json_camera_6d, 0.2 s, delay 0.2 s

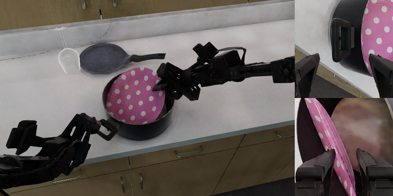R 36 -21 786, -62 17 76, 73 49 49, 27. L -148 98 660, 16 -16 97, 44 -87 -22, 66. Camera 709, 0 -66 -75
{"right": {"position": [0.036, -0.021, 0.786], "rotation": [0.289, -0.857, 0.426, 0.727, 0.486, 0.485], "gripper": 0.027}, "left": {"position": [-0.148, 0.098, 0.660], "rotation": [-0.882, -0.465, 0.074, 0.442, -0.871, -0.215], "gripper": 0.066}}

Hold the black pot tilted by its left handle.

{"right": {"position": [0.038, -0.020, 0.787], "rotation": [0.292, -0.855, 0.428, 0.728, 0.489, 0.480], "gripper": 0.028}, "left": {"position": [-0.147, 0.125, 0.662], "rotation": [-0.943, -0.326, 0.071, 0.262, -0.856, -0.446], "gripper": 0.066}}
